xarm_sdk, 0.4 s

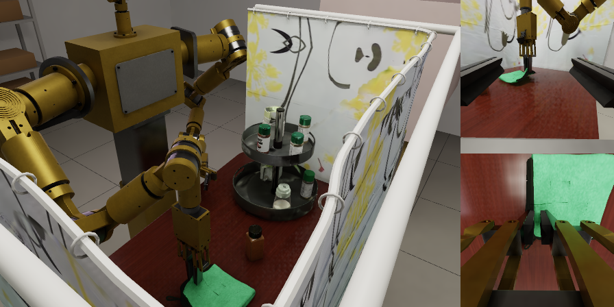R 441 -260 65, 0 0 -100, 100 0 0, 8. L 236 -59 132, 58 -81 10, -81 -59 0, 91. Camera 888 -693 803, -52 68 -52, 79 61 0
right.set_servo_cartesian([440.7, -260.3, 64.6, -179.8, 0.2, 89.9])
right.set_gripper_position(78)
left.set_servo_cartesian([236.3, -59.0, 132.1, -0.8, -84.1, 126.7])
left.set_gripper_position(850)

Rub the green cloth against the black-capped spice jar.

right.set_servo_cartesian([445.1, -256.4, 158.0, -180.4, -0.6, 90.3])
right.set_gripper_position(0)
left.set_servo_cartesian([235.3, -59.4, 130.0, -0.1, -84.2, 125.9])
